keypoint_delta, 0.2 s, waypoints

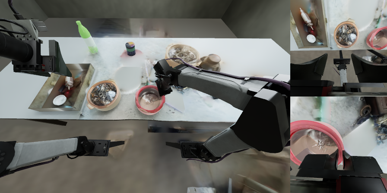R 112 500 272, -7 95 31, 97 -2 26, 13. L -348 252 234, 3 88 47, 100 -2 -3, 87. Camera 563, 0 89 46, 100 0 0

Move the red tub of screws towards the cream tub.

R495504503470496504524496517 L500500500
